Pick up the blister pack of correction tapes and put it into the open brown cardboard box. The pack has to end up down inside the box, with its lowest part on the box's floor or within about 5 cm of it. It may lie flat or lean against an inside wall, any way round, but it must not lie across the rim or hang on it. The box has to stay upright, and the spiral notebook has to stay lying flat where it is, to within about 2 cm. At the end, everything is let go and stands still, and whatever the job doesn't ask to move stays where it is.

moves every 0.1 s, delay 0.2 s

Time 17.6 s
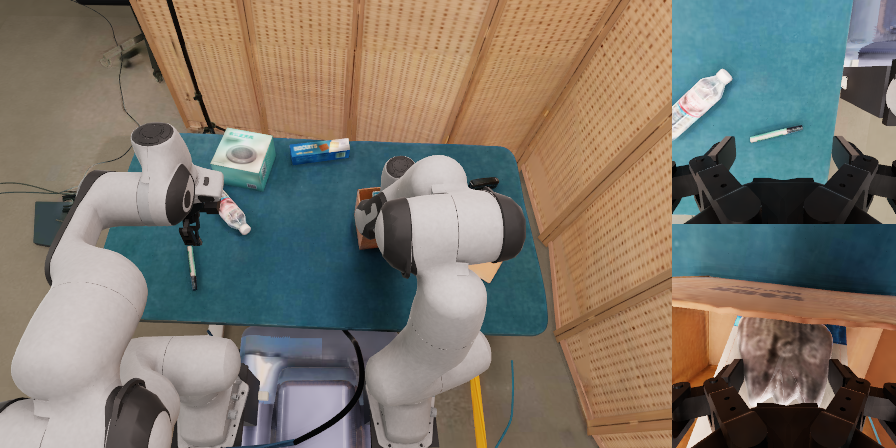C561 R551775411510598516403513478074e546633323 L423718369498600500503500400085e427633250

R500500500499500500512
R500500500499500500512
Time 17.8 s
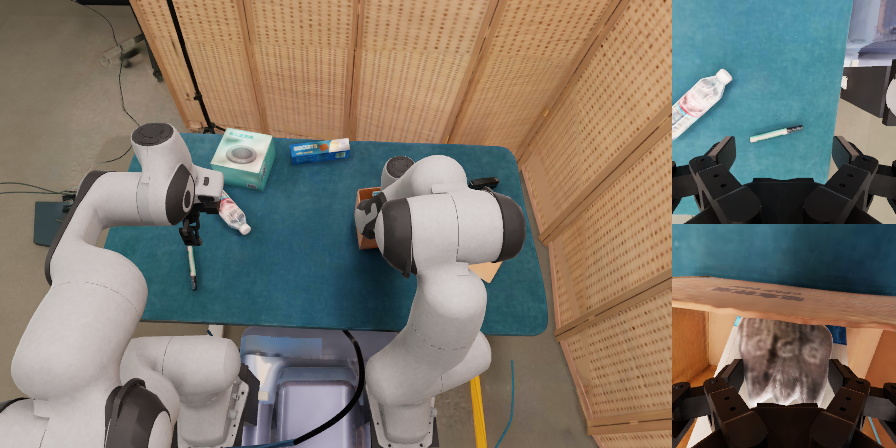C561 R551775411510598516403513478074e546633323 L423718369498600500503500400085e427633250

R501500499499500500509
R501500498
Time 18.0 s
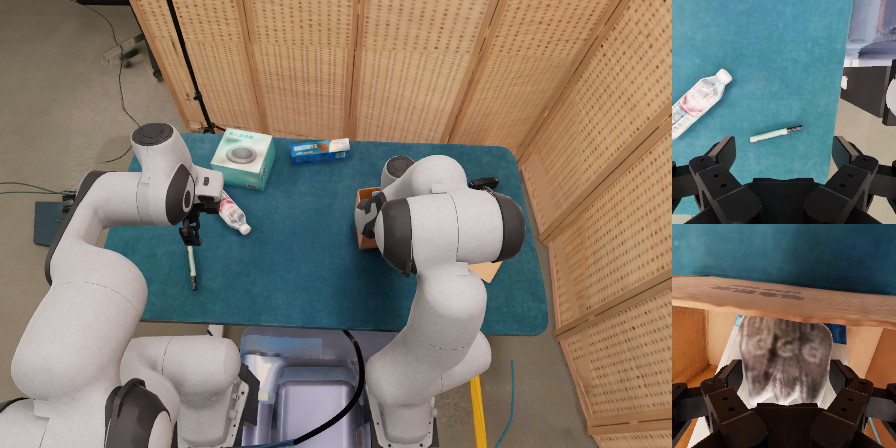C561 R551775412509598516403513478081e546633323 L423718369498600500503500400085e427633250

R501501498
R501501498
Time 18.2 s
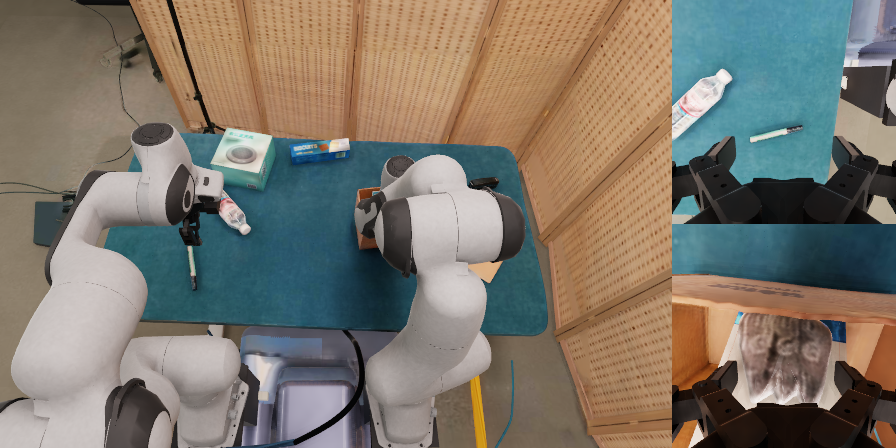C561 R551775412509598516403513478085e545633323 L423718369498600500503500400085e427633250

hold
hold
